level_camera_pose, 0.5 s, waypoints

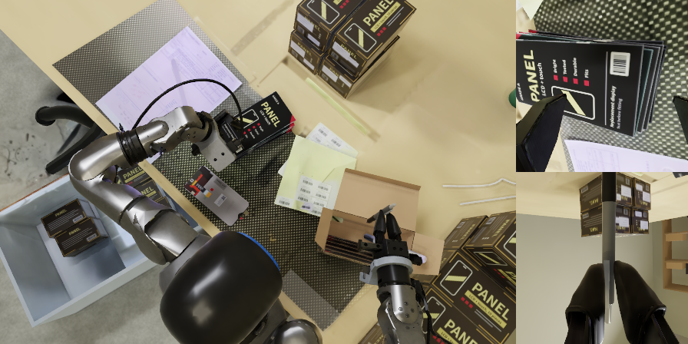R 223 685 60, 8 45 89, -99 -4 12, 8. L -70 842 245, 42 90 8, -77 40 -50, 77. Camera 916, 0 98 20, 100 0 0
R556671265508545589401496512008 L483710311542590508423540450077

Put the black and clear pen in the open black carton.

R555684264508545589401495511000 L483710311542590508423540450078
